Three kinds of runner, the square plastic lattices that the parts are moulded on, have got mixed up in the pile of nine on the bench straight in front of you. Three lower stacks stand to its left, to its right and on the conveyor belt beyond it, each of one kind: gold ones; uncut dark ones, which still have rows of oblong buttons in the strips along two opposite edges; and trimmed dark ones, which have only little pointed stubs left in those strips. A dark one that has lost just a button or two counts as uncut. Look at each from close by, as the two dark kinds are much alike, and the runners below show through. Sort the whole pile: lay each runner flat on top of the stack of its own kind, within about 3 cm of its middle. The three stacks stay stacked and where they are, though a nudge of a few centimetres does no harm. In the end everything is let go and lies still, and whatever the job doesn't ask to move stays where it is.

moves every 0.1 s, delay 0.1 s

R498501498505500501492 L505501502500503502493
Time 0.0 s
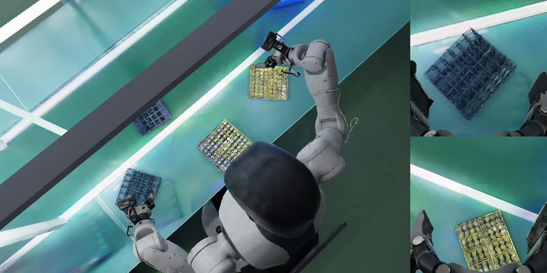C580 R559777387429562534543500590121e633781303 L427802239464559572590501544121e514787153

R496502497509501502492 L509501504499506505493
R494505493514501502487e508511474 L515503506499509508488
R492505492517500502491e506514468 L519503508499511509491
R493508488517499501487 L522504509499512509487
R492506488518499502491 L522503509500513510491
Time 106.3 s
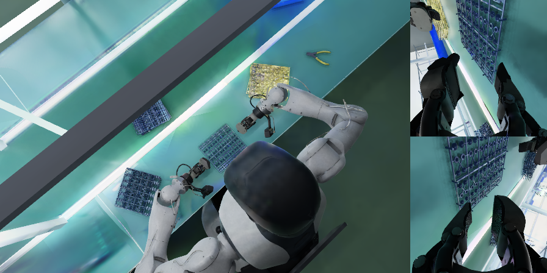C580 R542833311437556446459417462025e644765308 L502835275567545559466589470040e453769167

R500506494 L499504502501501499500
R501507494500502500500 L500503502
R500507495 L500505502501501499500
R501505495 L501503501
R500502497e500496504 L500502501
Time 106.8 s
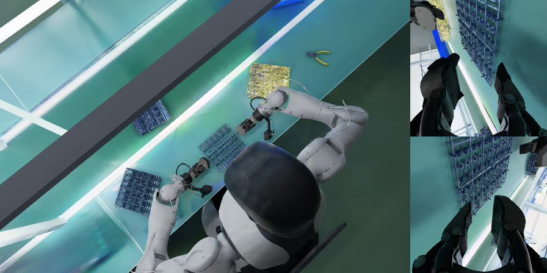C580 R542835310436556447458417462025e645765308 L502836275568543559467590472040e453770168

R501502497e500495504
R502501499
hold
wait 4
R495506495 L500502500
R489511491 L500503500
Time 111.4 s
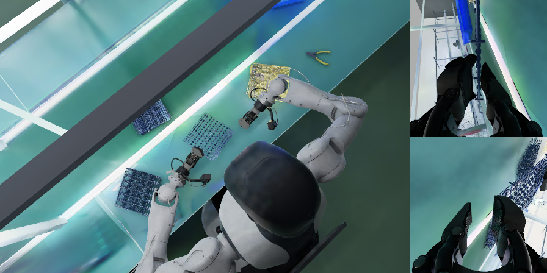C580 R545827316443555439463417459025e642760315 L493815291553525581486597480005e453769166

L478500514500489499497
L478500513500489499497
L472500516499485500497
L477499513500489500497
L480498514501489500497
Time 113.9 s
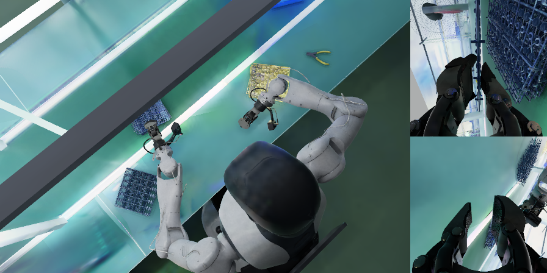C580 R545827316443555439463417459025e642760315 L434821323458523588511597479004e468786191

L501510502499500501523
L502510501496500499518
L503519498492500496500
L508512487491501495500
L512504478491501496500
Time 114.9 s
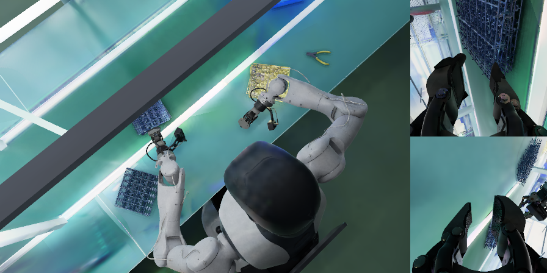C580 R545827316443555439463417459025e642760315 L440816312461546580520589458027e466785183

L500445501
L499467501
L499487501
hold
Le504503502
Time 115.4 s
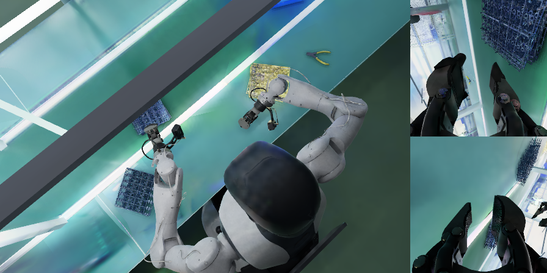C580 R545827316443555439463417459025e642760315 L440802312461546580519589459027e464783183

Le504503502
L502501501
hold
hold
hold
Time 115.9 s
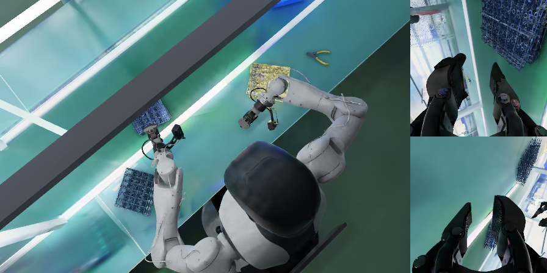C580 R545827316443555439463417459025e642760315 L440802312462546580520589458027e464784183

hold
hold
hold
hold
hold
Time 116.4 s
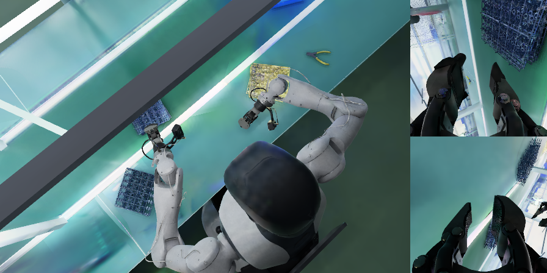C580 R545827316443555439463417459025e642760315 L440802312462546580519589458027e464784183

hold
hold
hold
hold
hold
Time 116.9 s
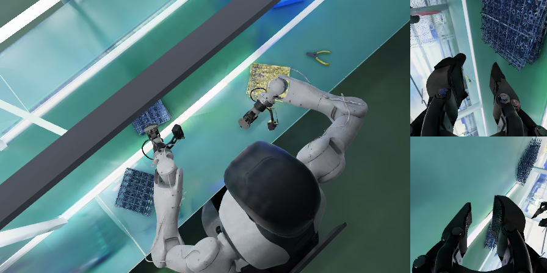C580 R545827316443555439463417459025e642760315 L440802312462546580519589458027e464784183

hold
hold
hold
hold
hold
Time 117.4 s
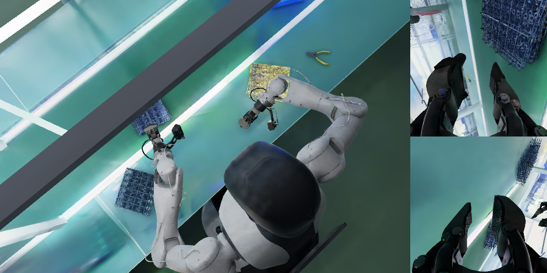C580 R545827316443555439463417459025e642760315 L440802312462546580519589458027e464784183

done
